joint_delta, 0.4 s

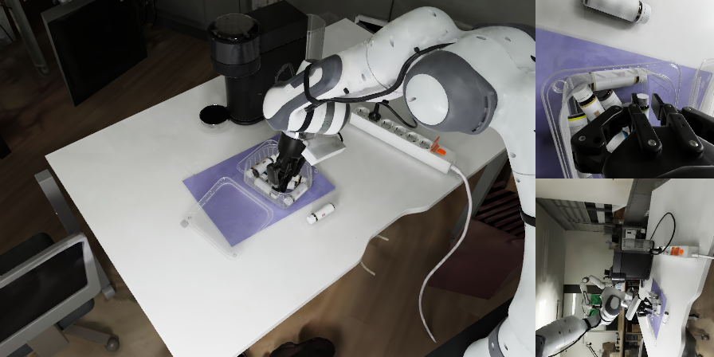R joints 1 42 4 -102 28 136 -34, 611 115 37, -12 35 -93, -25 89 37, 26. Camera -30 518 959, 56 -32 -76, -50 -87 0

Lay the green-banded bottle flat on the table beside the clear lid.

R503512504496504530497501
